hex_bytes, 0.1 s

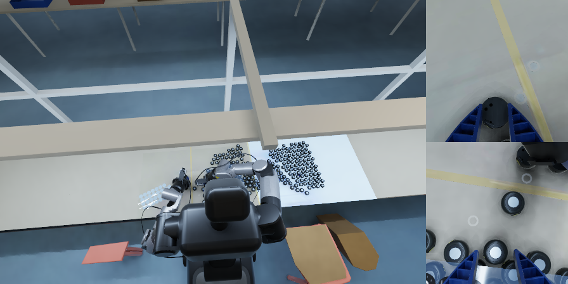R -81 1380 400, -46 88 -13, -26 0 96, 36. L -223 1403 483, 13 73 67, 98 0 -19, 24. Camera 1420, -1 87 49, 100 1 0

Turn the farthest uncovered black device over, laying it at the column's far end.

8058037F880080B814A42800800800800800800D3F
